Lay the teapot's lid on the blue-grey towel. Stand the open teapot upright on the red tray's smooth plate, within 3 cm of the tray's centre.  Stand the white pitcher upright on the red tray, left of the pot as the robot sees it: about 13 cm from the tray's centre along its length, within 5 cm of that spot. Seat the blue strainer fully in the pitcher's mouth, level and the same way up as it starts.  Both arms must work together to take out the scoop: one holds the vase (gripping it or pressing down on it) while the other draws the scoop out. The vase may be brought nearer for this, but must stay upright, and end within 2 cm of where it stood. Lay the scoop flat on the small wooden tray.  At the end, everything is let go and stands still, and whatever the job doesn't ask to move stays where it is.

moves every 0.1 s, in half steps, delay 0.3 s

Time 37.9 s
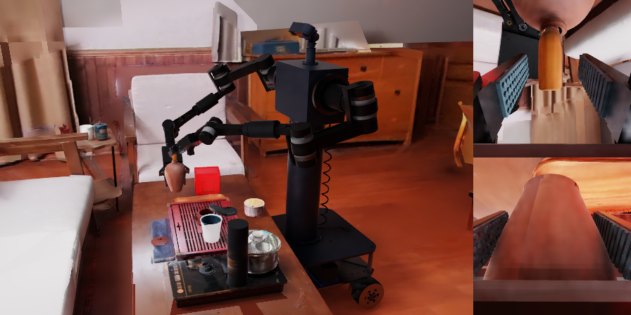C520 R428717726519562424597500524076 L426677728444556561427500432049

hold
hold
hold
hold
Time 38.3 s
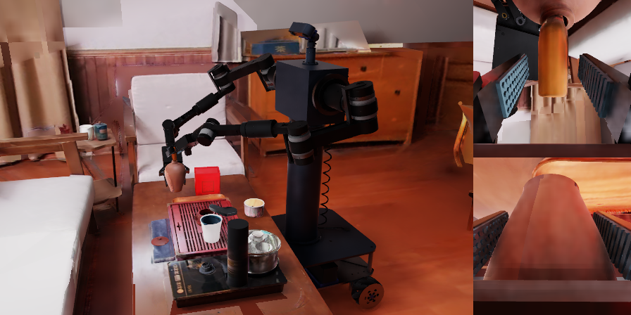C520 R428717726519562424597500524076 L424678731444556561427500432049

L500500500500502500473
L500500500500502500473
L500500500500500500482
hold
hold
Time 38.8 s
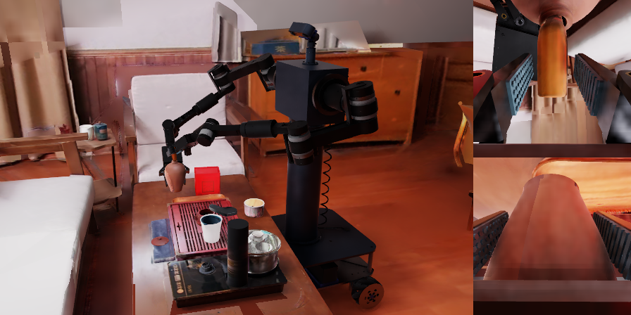C520 R428717726519562424597500524076 L424678731444556561426500433033

hold
L503488499500500500506
L503474499
L501452496
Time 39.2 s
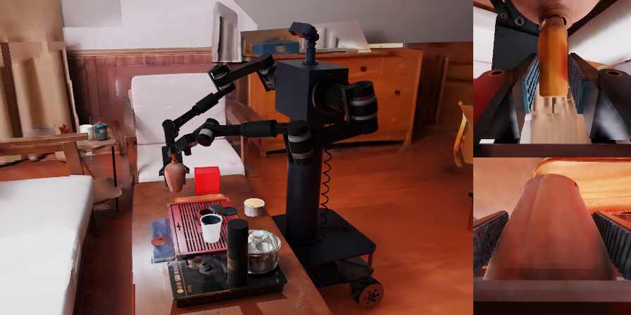C520 R428717726519562424597500524076 L423678731444556561426500432026

L501436496
L502432494
L502432494
L502432494
